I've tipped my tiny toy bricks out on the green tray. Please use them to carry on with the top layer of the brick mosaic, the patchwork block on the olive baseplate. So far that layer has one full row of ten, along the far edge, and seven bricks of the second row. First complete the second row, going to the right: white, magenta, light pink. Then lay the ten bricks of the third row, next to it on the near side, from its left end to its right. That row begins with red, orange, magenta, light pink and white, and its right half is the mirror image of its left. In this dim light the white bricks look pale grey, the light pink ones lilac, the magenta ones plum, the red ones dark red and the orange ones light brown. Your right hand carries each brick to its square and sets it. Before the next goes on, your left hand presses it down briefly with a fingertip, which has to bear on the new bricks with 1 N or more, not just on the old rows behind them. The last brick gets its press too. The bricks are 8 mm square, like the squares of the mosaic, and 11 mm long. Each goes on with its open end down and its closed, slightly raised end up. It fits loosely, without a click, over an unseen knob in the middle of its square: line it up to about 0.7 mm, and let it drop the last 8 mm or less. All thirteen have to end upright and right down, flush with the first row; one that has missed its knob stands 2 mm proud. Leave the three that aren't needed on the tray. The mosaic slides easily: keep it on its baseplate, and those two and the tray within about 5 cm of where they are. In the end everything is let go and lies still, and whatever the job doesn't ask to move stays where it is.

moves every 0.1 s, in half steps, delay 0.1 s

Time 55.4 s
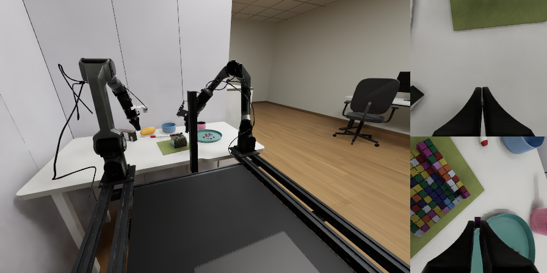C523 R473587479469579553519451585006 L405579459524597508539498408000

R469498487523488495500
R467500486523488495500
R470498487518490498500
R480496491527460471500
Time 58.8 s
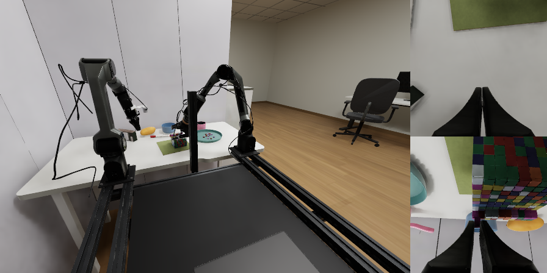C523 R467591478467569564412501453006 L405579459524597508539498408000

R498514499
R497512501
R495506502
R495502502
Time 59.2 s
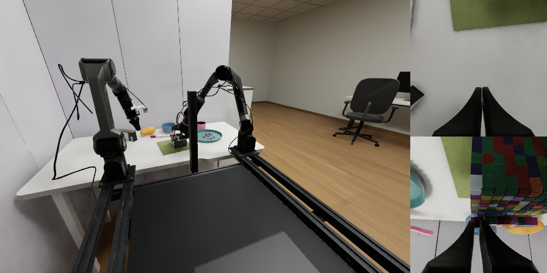C523 R467593478467570564412501453006 L405579459524597508539498408000

hold
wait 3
R499498502
R496498505
R496498505
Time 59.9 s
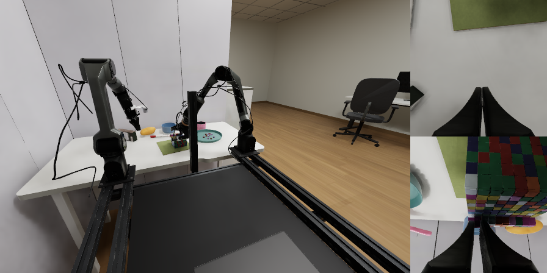C523 R466593478466570564412501452006 L405579459524597508539498408000

R496498505
hold
hold
hold
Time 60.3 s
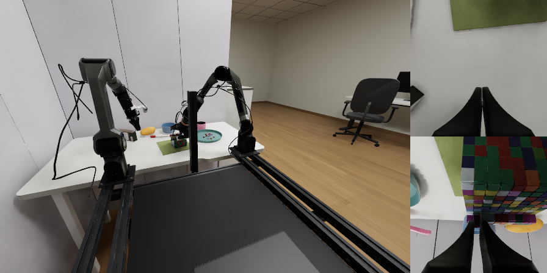C523 R465592479466569564412500453006 L405579459524597508539498408000

hold
R502500501501500498514
R502500501500500500505
hold
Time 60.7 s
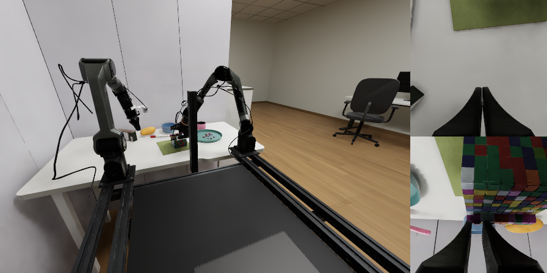C523 R465592479466569564412501453013 L405579459524597508539498408000

hold
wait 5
R504488495
R507476487
R508462484
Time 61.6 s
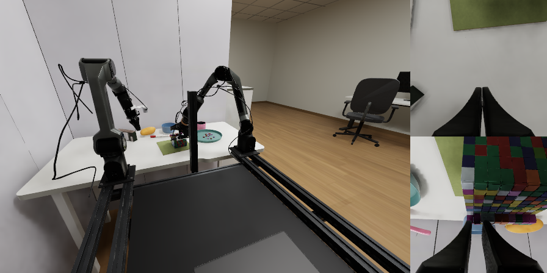C523 R465592479466570564412500453011 L405579459524597508539498408000

R509452482
R535460497
R560470515
R580480526
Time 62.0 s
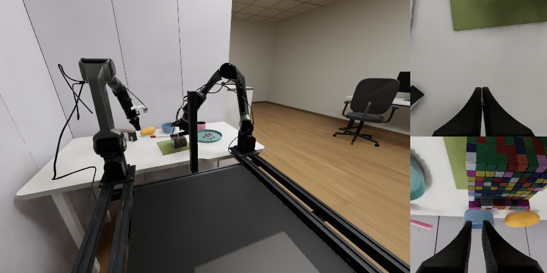C523 R468586477466570563412500452011 L405579459524597508539498408000

R558488521
R528490512485532531500
R506492502468562561500
R498494499455586584500
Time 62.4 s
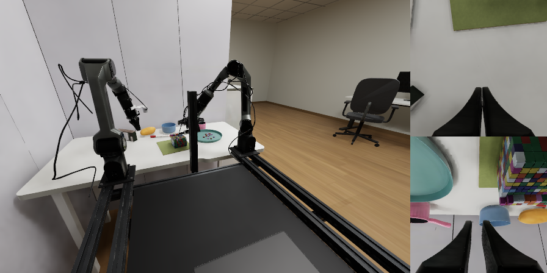C523 R477585480468570564408493461011 L405579459524597508539498408000

R497494497452594593500
R499494497455590586500 L527502514502508501500
R500494500457582578500 L552502527502518501500
R498494499466568566500 L565504533502524501500
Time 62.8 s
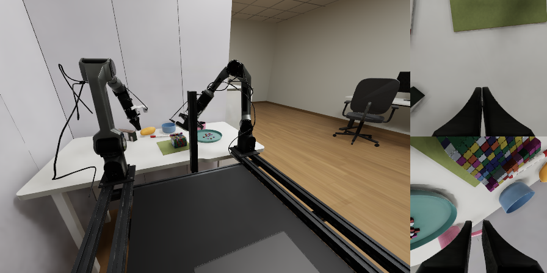C523 R476585479467570564414451510011 L406579459524597508539498408000

R501496498466568566500 L574508537502526501500
R501496498464570566500 L578512536500526500500
R501494498467564563500 L573510532500524500500
R513492505469540544500 L576512531500524500500
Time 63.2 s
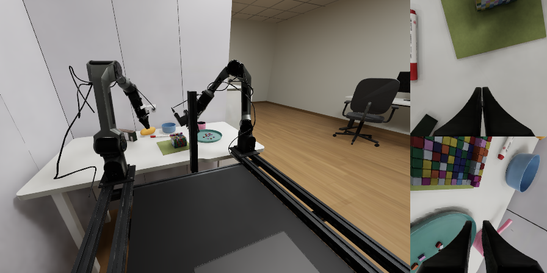C523 R476585479468570563454430554011 L419579466524597506524500403000

R529490508470516532500 L579512530501524498500
R533490509474500520500 L575512529501522498500
R548494515475498517500 L577514527501522498500
R561498519475500517500 L581516529503522499500
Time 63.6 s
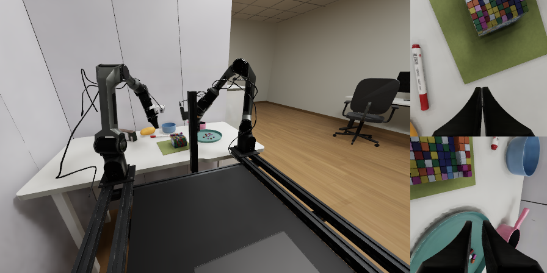C523 R480584481464574557473433570011 L429580471525597505513502401000

R564500518478500515500 L578514525501520498500
R565504519480502514500 L581516524501520498500
R567508520480506514500 L581520522501520498500
R567510520480510514500 L581520518501518498500
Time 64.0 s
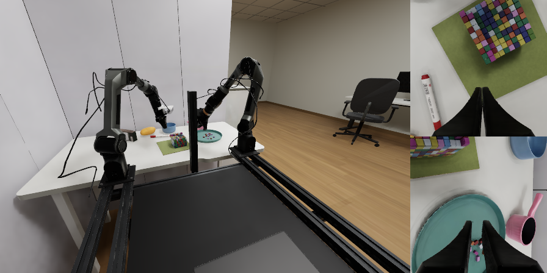C523 R491584485459578547481442579011 L441582476525597504501504400000

R567512520480514514500 L585526513498518499500
R565516521479516516500 L587532512498518499500
R557516518482514515500 L580532507496516499500
R557518520481516517500 L551522501496512499500
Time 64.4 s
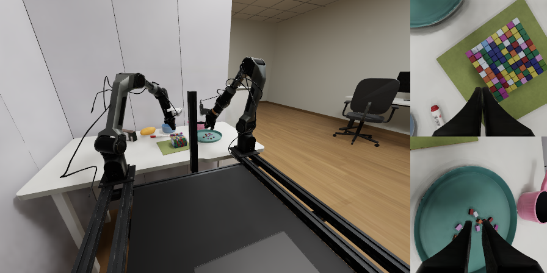C523 R505587490458581541494452588011 L455586480525597502489504401000

R560524521478520520500 L527512497496506499500
R542520513482514515500 L512506496
R539526510479512516500 L510504497
R543532511476514519500 L510504497
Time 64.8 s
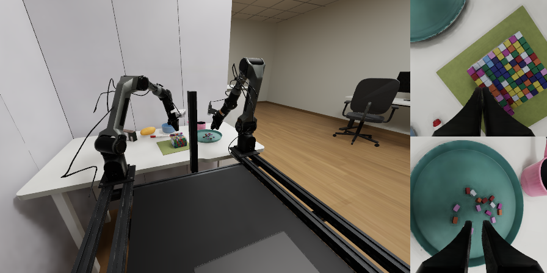C523 R515590494455581538509462592011 L459588481525597500486504401000

R545538512472516524500 L508504494
R536536511474514525500 L508504494
R518522510483508519500 L508502496
R509518510486506521500 L503502497
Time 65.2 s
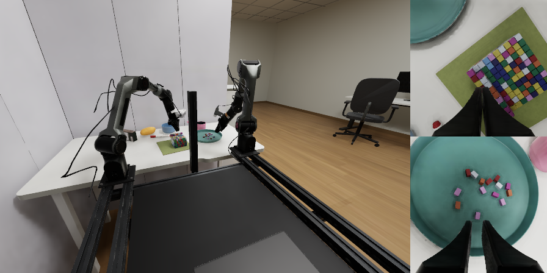C523 R523597495450581530523479595011 L460588480525597499486503401000

R507518511486504521500
R506518508486504521500
R503512510490502516500
R498510506493500514500
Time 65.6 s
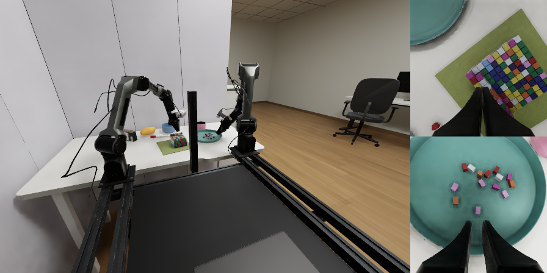C523 R525600496443579525529490595011 L460588480526597499486503401000

R496510505493500514500
R496512505494500517500
R496512505494500517500
R498512506494500517500
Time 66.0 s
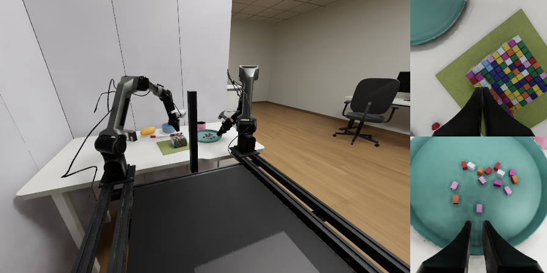C523 R526603496439576522531497595011 L460588480526597499486503401000

R495506507495500513500
R495500507499498508500
R494496504
R495496502
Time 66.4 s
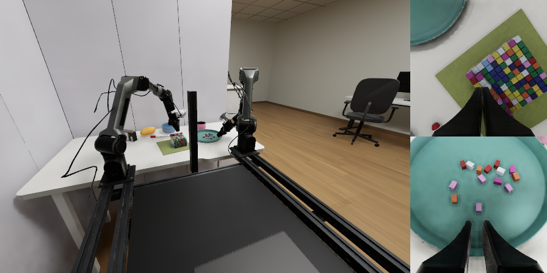C523 R526605497435573520532503595011 L460588480526597499486503401000

R494496504
R494496504
R497496503
hold
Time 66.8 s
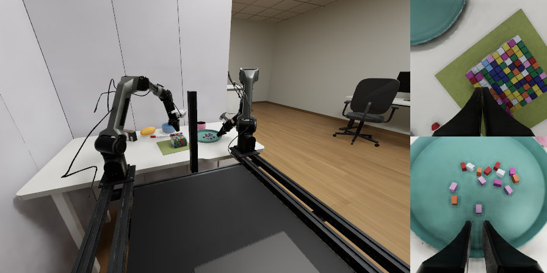C523 R526604497434572520532503595011 L460589480526597499486503401000

hold
hold
hold
R500500500500500500508
R500500500500500500508
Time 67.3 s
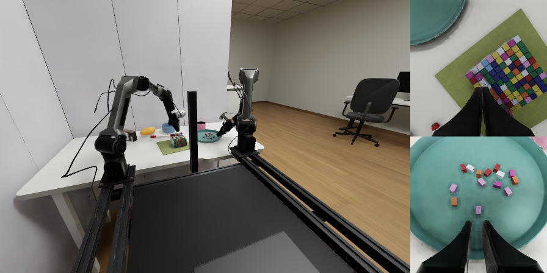C523 R525604497433572520531503595013 L460589480526597499486503401000

R500500500500500500505
hold
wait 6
R488504504500502500493 L515502501
R478508509500504500493 L525506500
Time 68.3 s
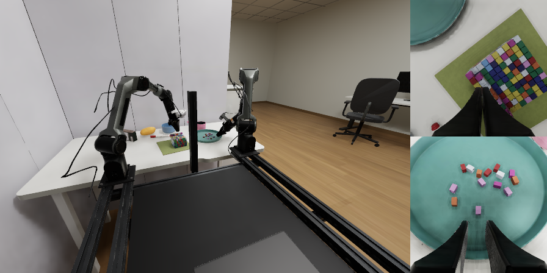C523 R525604497433572520531503595019 L460589480526597499486503401000

R474510512 L534506501
R481508510 L530506504
R491510507 L521504507
R498514506 L512504508
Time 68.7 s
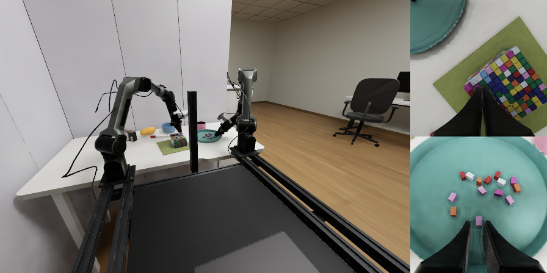C523 R522605498432571520532503595013 L463590479525597498485502401000

R501516504 L507502509
R503516503 L507502509
R503514503 L507502509
R501514503 L507502509
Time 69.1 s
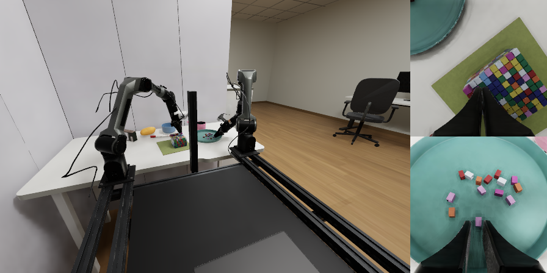C523 R521606498432571521532503595013 L464591479525597497485501401000

R501512503 L506504508
R501512503 L506506506
R504512501 L506510506
R504512501 L506512506
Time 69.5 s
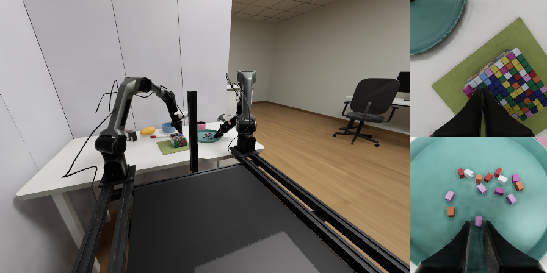C523 R521608499432571521532503595013 L464591479525597497485501401000

R504510501 L507512505
R504508501 L505508504
R503506503 L506508502
R501504503 L506506502
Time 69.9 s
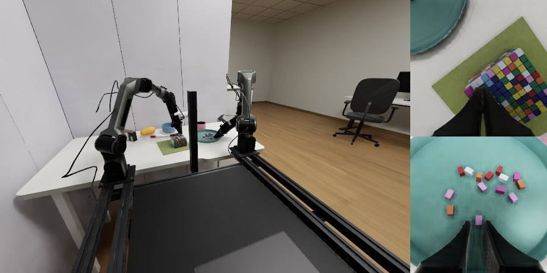C523 R521608498432571521532503595013 L464592480525597498485501401000

R503504503 L506506502
R502504501 L506504502
L504504501
L504504501
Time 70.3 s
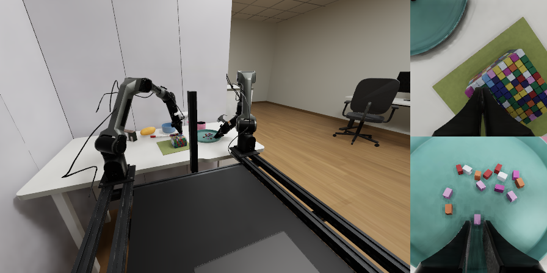C523 R521609499433572521533503595013 L464592480526597498485502401000

L502504501
L502504501
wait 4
R500502500 L500482500
L500462500
L472456488500496500500
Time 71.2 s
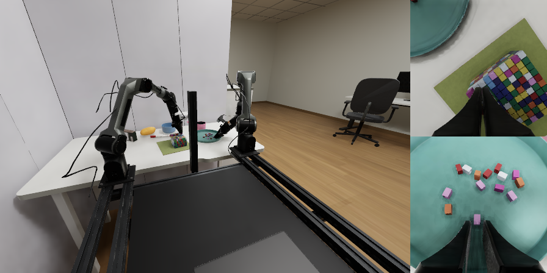C523 R521609499434572521533502594013 L465591480526597499485503401000

L443450480502490501500
L426450476502488501500
L412454479502484501500
L406460477502484501500
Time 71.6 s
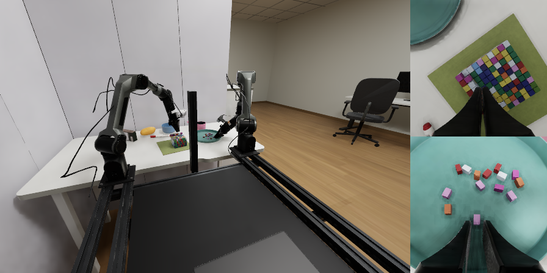C523 R521609499434572521533502594013 L461588477526597498489501401000

L409464476502484501500
L409468476502482501500
L409470476502480501500
L411472475502480501500
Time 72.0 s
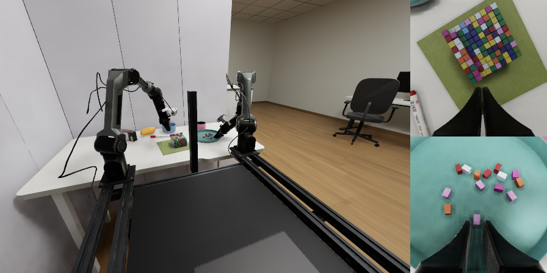C523 R521609499434572521533502594013 L447585472525597499499499400000

L411472475502480501500
L409474474502478501500
L411476475502478501500
L410476472502476501500
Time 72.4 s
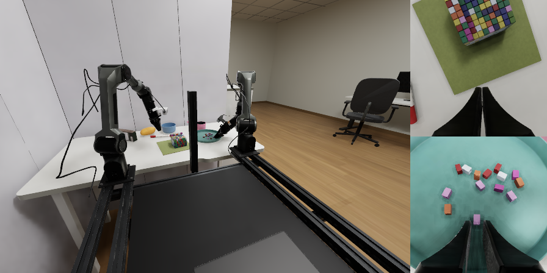C523 R521609499434572521533502594013 L432583467525597500513497401000

L410478472502476501500
L416478473502476501500
L439480481504484501500
L447482483504486501500
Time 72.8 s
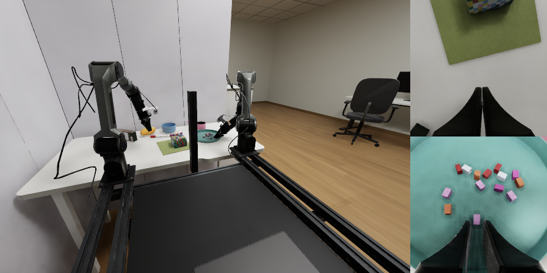C523 R521609499434572521533502594013 L420582464525597503525497403000

L452482485504488501500
L455482484504488501500
L459482485504490501500
L464484487504492501500
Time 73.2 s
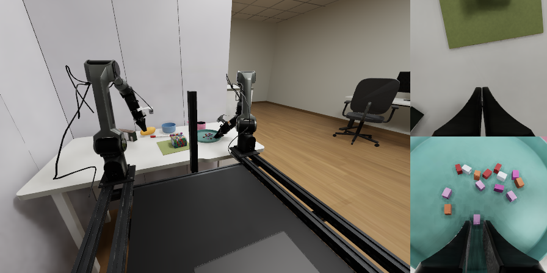C523 R521609499434572521533502594013 L413581461525597505534496406000

L468484489504492501500
L472484490504494501500
L472482490504494501500
L474482491504494501500
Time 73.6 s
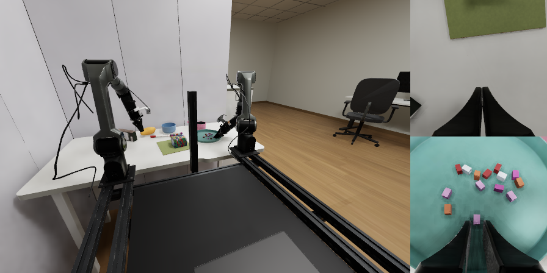C523 R521609499434572521533502594013 L409581460525597506537496407000

L475484491504494501500
L482484491
L485484495
L489484496
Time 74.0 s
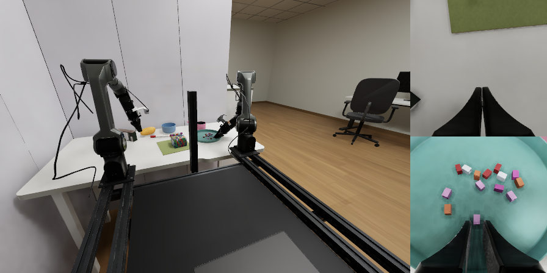C523 R521609499434572521533502594013 L407581459525597507540496408000

L489484496
L489484496
L491484497
L493488495
L495492496
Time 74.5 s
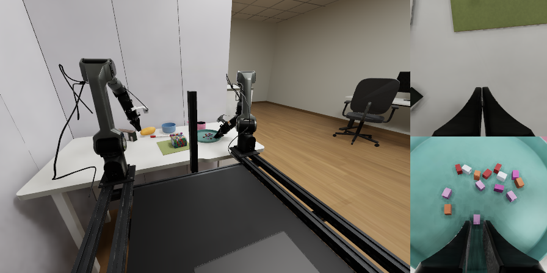C523 R521609499434572521533502594013 L406580459524597509540498409000

L498496495
L499500496
hold
hold
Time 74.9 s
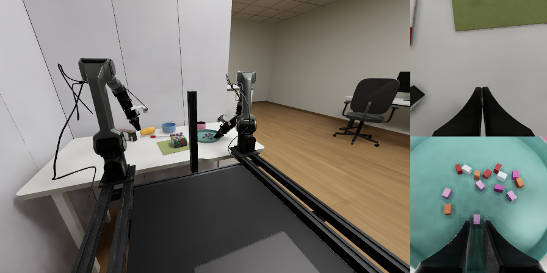C523 R521609499434572521533502594013 L405579459524597509541499409000

hold
hold
hold
R500502500
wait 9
R503504499
R503506499
R503506499
R503504499
R503504499
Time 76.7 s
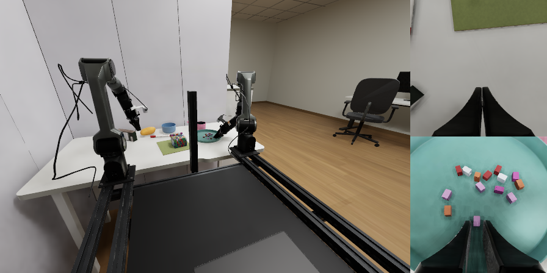C523 R521609499433571521532502595013 L405579459524597509540498409000

R503504499
R503506499
R503506499
R504504499
R504504499
R504506499499502497493
R504506499499502497493
R503506497
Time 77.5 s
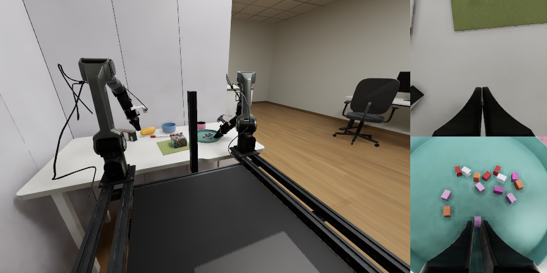C523 R521609499433571522533502595007 L405579459524597509540498409000

R505506498
R505506498
R505506498
R505506498499502497507
R505506498
R506480496
R506456496
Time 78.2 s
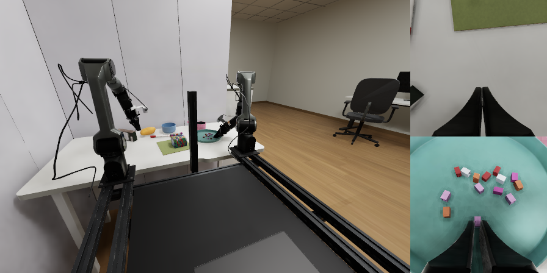C523 R521609499433571522533502594006 L405579459524597509540498409000

R500438494508502484500
R492426493518500473500
R476426485527496467500
R465428479529494466500
